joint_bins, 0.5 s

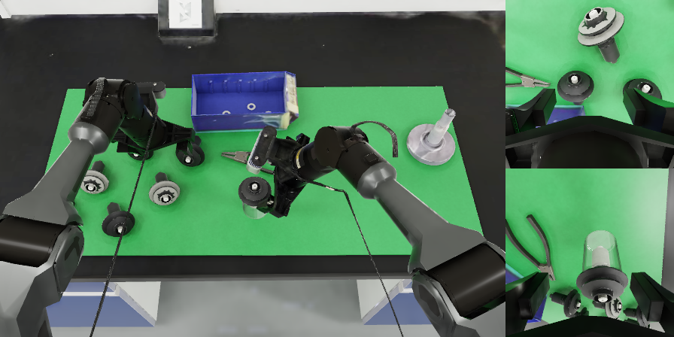R joints 26 114 -89 26 52 -58, 389 -33 105, 17 44 -88, -94 33 -2, 85. L joints -10 124 -106 -8 66 -4, 468 182 106, 19 -16 -97, 9 99 -15, 81. Camera -2 -5 849, 50 1 -87, 0 -100 -1

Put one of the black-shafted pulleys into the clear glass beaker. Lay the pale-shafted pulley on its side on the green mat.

128 128 128 128 128 128 255 128 128 127 128 129 128 246
